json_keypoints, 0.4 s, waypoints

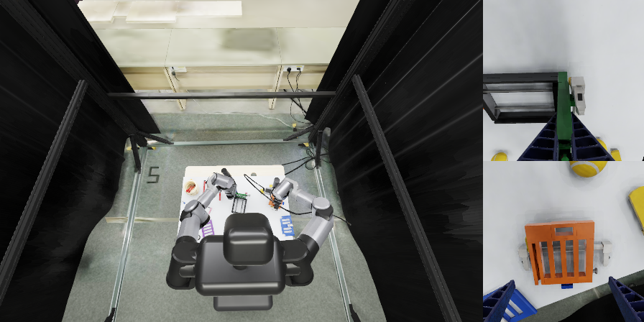R 357 -277 77, 0 0 -100, 92 -40 0, 103. L 405 22 67, -6 -25 -97, 98 -20 -1, 13. Camera 40 -1 1440, 42 -1 -91, -2 -100 1
{"right": {"points": [357.0, -277.5, 197.0, 300.6, -252.2, 77.1, 413.4, -301.7, 76.8]}, "left": {"points": [411.7, 51.7, 182.6, 421.4, 18.3, 66.5, 388.6, 24.9, 66.7]}}

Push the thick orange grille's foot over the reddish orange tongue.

{"right": {"points": [358.3, -278.6, 187.8, 301.5, -254.0, 67.9, 415.2, -301.9, 67.7]}, "left": {"points": [411.8, 51.4, 182.8, 414.9, 19.3, 66.7, 395.3, 23.3, 66.9]}}
